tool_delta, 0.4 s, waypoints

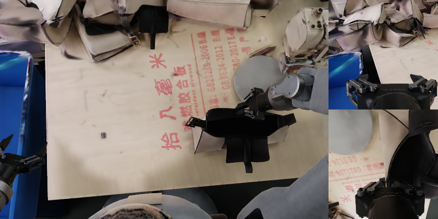R 218 1139 267, -42 91 1, -3 0 -100, 8. L -386 1102 179, 18 60 78, 98 -1 -21, 102. Camera 1264, 0 97 23, 100 0 0

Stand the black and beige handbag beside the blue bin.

R352467555504500508492
